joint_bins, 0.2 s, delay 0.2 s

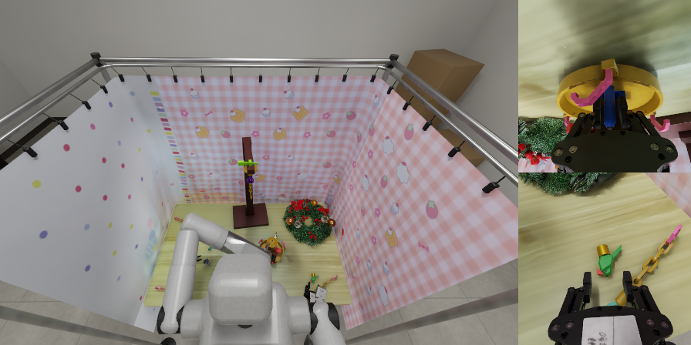R joints -82 16 0 -133 18 -17 -24, 181 -311 35, 87 -25 -43, -29 -96 -4, 38. L joints -96 1 117 -107 29 5 -61, 335 -94 51, 40 -18 -90, 38 93 -2, 21. Camera -113 -31 1173, 69 0 -72, 0 -100 1

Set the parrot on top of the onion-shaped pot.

139 130 129 132 132 136 128 124 128 128 128 128 128 128 128 74
